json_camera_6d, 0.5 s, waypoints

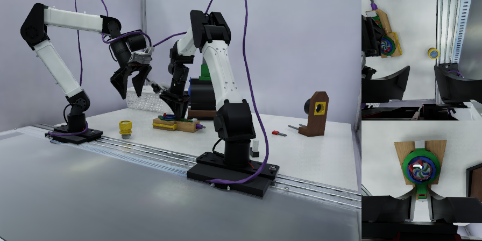R -5 -19 1055, -21 91 36, 49 -22 84, 28. L -179 -99 953, 41 91 -8, -58 19 -79, 72. Camera 284, 0 -97 -23
{"right": {"position": [-0.005, -0.019, 1.055], "rotation": [-0.847, -0.351, 0.400, 0.489, -0.218, 0.844], "gripper": 0.028}, "left": {"position": [-0.179, -0.099, 0.953], "rotation": [0.702, -0.373, -0.607, -0.582, 0.192, -0.790], "gripper": 0.072}}

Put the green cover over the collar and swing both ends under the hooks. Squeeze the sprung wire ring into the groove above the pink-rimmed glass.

{"right": {"position": [-0.003, -0.019, 1.054], "rotation": [-0.840, -0.352, 0.413, 0.501, -0.209, 0.840], "gripper": 0.042}, "left": {"position": [-0.179, -0.099, 0.953], "rotation": [0.702, -0.373, -0.607, -0.582, 0.192, -0.790], "gripper": 0.072}}
